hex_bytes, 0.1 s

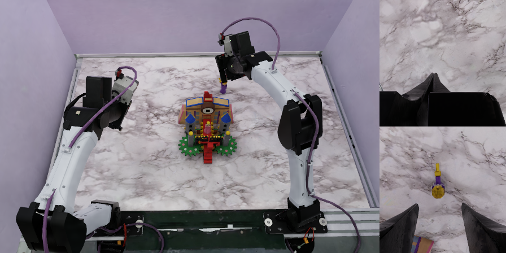R 154 818 701, -22 75 63, 93 -3 36, 56. L -225 743 460, 13 75 64, 89 20 -41, 0. Camera 944, 0 87 50, 100 0 0

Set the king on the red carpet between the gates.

7C98038458087F77FE55A800800800800800800FFF
